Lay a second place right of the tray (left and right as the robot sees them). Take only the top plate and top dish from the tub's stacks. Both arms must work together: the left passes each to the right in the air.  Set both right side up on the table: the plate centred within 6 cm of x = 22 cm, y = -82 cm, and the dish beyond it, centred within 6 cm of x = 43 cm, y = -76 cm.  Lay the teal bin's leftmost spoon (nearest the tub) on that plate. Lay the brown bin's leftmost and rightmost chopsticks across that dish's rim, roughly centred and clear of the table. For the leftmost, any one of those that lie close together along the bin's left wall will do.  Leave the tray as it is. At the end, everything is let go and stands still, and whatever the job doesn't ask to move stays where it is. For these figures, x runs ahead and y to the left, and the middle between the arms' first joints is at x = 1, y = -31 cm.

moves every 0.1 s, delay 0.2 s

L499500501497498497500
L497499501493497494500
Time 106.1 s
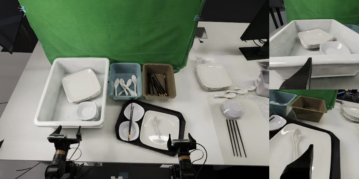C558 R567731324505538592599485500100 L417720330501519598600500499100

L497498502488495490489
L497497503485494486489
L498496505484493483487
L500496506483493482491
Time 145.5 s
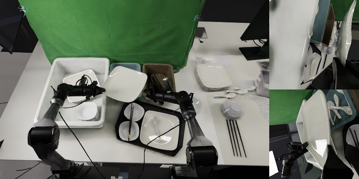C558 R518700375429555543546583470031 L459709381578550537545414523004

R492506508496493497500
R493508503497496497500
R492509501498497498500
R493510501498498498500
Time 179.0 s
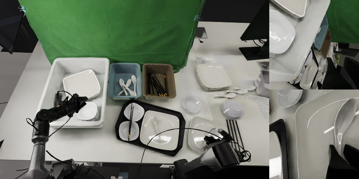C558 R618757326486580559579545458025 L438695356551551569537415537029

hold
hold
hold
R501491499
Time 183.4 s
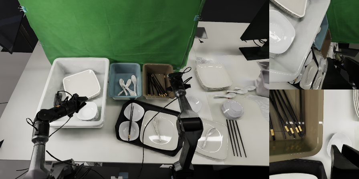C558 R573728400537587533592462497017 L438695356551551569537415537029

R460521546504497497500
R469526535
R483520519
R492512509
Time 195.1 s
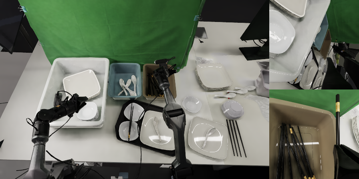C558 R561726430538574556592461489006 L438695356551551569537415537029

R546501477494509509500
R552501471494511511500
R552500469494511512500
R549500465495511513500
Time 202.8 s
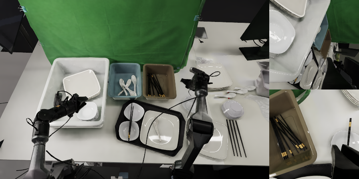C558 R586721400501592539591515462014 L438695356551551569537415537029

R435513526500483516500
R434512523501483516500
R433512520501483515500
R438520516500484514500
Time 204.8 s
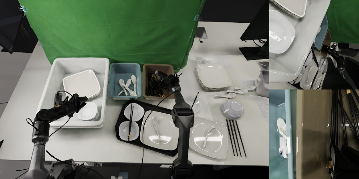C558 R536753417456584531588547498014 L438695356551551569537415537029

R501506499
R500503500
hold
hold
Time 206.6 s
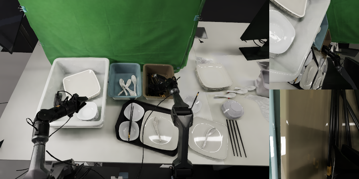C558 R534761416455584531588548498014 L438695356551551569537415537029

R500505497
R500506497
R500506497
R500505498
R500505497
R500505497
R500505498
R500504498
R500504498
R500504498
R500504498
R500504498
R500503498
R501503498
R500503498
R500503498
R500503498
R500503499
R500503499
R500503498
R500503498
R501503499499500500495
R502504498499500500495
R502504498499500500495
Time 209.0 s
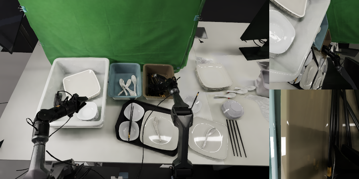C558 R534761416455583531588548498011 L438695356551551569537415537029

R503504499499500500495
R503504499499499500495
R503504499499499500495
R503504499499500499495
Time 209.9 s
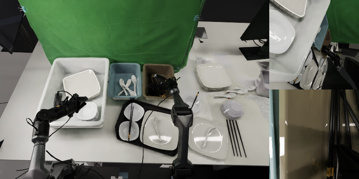C558 R534761416455584531588548499007 L438695356551551569537415537029

R503503500
R503503500
R503503500
R503503500
R503503500
R503503500
R503503500
R503503500
R503503500
R503495502501500500500
R503488503503500500500
R503479504504500500500
R503470506506500500500
R504458507509501500500
R505445509511501500500
R505430512515501501500
R504418513517501501500
R504413512518501501500
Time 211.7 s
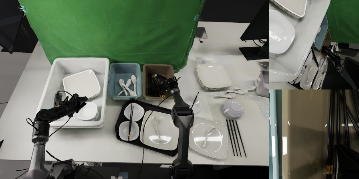C558 R535757415455583533588547500007 L438695356551551569537415537029

R502430510515501502500
R503430508515501502500
R503433507514501502500
R502431506515501502500
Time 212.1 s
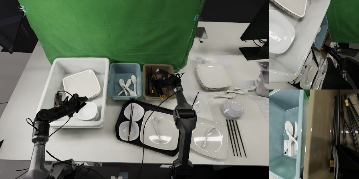C558 R536743417456580541588547504007 L438695356551551569537415537029

R501441505513501502500
R500452505510501502500
R500460505509501502500
R500463505508501502500
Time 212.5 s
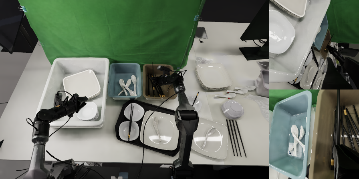C558 R537735418456577545588546507007 L438695356551551569537415537029

R500463505508501502500
R500463505508501502500
R499467505507501501500
R499476503505501501500
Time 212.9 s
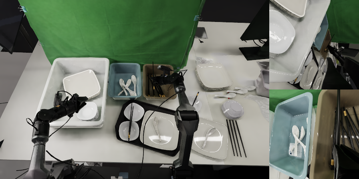C558 R537732418456576547588546508007 L438695356551551569537415537029

R499488501
R499497500
hold
hold
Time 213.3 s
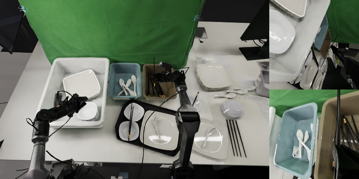C558 R537726419456574551588546509007 L438695356551551569537415537029

R509500497499502499500
R520500494497504498500
R540501487495508496500
R556504480492511493500
R565505474490513491500
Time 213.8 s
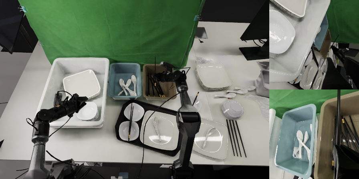C558 R542724418458574552588547505007 L438695356551551569537415537029

R566505470489514491500
R564505466489514491500
R563505463489515491500
R562506460489515491500
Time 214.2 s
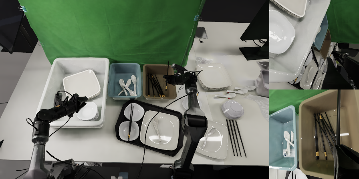C558 R563723409472582549591539486007 L438695356551551569537415537029

R560505458488516492500
R558506456488516492500
R557506454488516492500
R550518457490514493500
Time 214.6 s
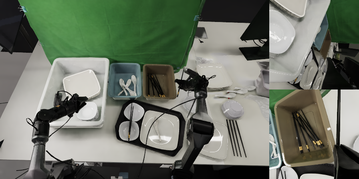C558 R582723396487589544589530466007 L438695356551551569537415537029

R544530461491513494500
R529545473494508495500
R519553484497504496500
R511548492499501497500
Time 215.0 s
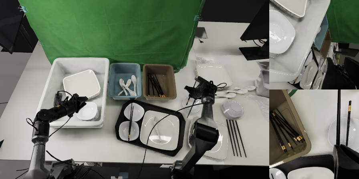C558 R595730383497594535584521451007 L438695356551551569537415537029

R508541494
R505528497
R503518498
R502511499
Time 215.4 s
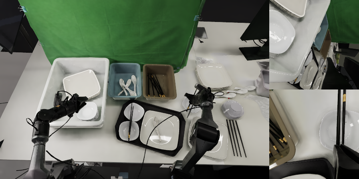C558 R598742380500594535584519449007 L438695356551551569537415537029

R502510498
R502510498
R502510498
R501508498
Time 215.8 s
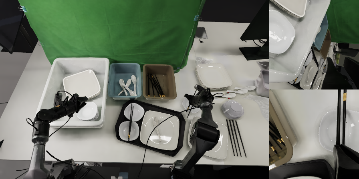C558 R598742381500593535584519449007 L438695356551551569537415537029

R501505499
R501502499
hold
hold
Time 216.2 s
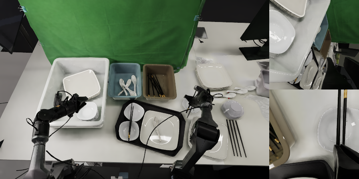C558 R598744380500594534584518450007 L438695356551551569537415537029

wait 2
R500507501
R500514501501501499500
R500520502
R500521502
R499517503
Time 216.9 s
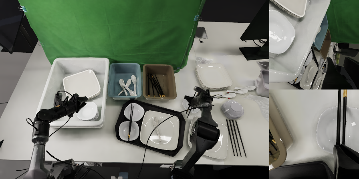C558 R599748380502594535584518449007 L438695356551551569537415537029

R498513503
R497510502
R497508502
R497505501
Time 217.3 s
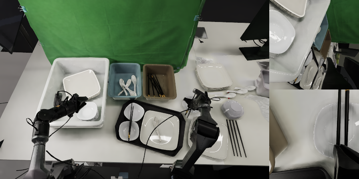C558 R599753380502594535584517449007 L438695356551551569537415537029

R497503502
R497501501501500500514
R497500501501500500508
R496500501
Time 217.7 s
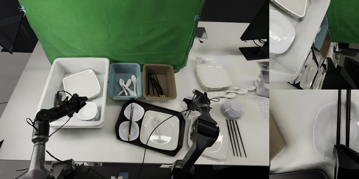C558 R599755380502594535584517449012 L438695356551551569537415537029

R496499502
R497499501
R498499501
hold
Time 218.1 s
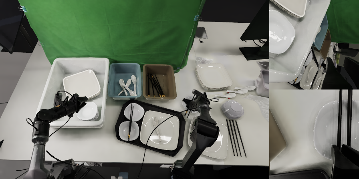C558 R599755380502593535584518449015 L438695356551551569537415537029

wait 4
R500493500
R500487500
R500478500
R501471500
R501457498
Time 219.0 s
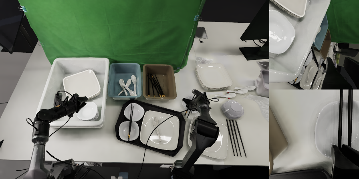C558 R598753381501593536584519448015 L438695356551551569537415537029

R502447496
R502449493
R503456491
R504474492
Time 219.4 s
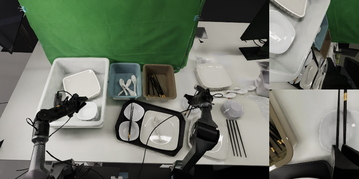C558 R597738381501593537584520449015 L438695356551551569537415537029

R504487494
R505494496
R505496498
R505496498
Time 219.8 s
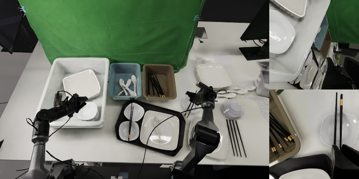C558 R597733380500593536584519449015 L438695356551551569537415537029

R505495498
R504496498
R503497499
R501499500
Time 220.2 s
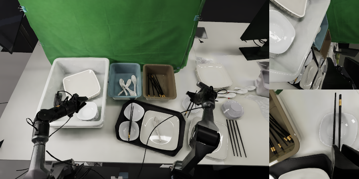C558 R598732379501593536584518449015 L438695356551551569537415537029

hold
hold
hold
hold
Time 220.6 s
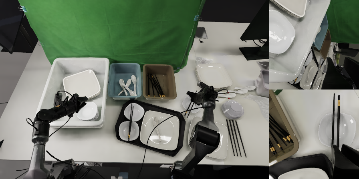C558 R598732379502593536584518449015 L438695356551551569537415537029

hold
hold
hold
hold
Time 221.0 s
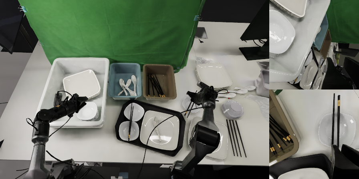C558 R598732379502593536584518449015 L438695356551551569537415537029

hold
hold
hold
hold
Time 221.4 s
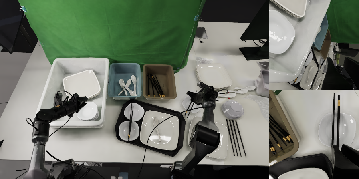C558 R598732379502593536584518449015 L438695356551551569537415537029

hold
hold
hold
hold
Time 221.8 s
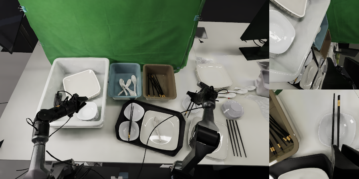C558 R598732379502593536584518449015 L438695356551551569537415537029

done
